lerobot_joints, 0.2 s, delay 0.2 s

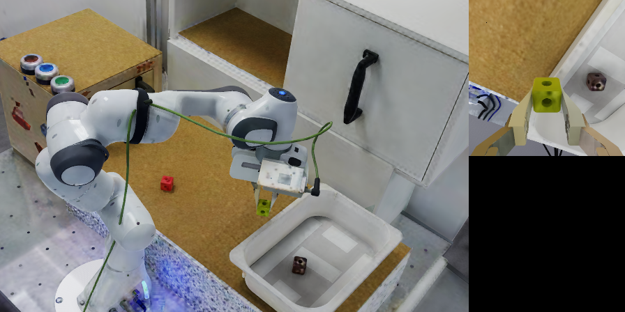R joints -15 -33 -19 -140 -17 105 -11, 278 -252 161, -9 -6 -99, 51 -86 0, 33. Camera -634 -852 1275, 59 47 -66, 67 -74 7
{"j1.pos": -14.8, "j2.pos": -33.4, "j3.pos": -19.5, "j4.pos": -139.5, "j5.pos": -17.0, "j6.pos": 104.5, "j7.pos": -10.7, "grip.pos": 41}

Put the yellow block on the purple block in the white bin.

{"j1.pos": -15.4, "j2.pos": -26.6, "j3.pos": -24.4, "j4.pos": -134.5, "j5.pos": -17.7, "j6.pos": 107.2, "j7.pos": -16.2, "grip.pos": 0}
